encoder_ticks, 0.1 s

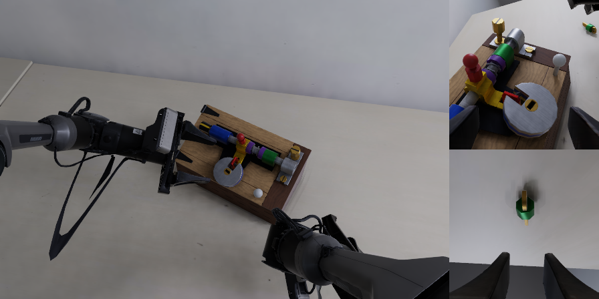R joints 43 107 -46 -45 67 -33, 252 -263 75, 22 -69 -69, 96 29 2, 26. L joints -8 119 -66 93 -62 -28, 386 51 136, 17 -91 -38, -96 -5 -29, 74. Camera 9 -63 697, 59 12 -80, 20 -98 0
2538,3262,1522,1538,2809,1675,26,1960,3403,1301,3102,1347,1724,74

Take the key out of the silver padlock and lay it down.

done
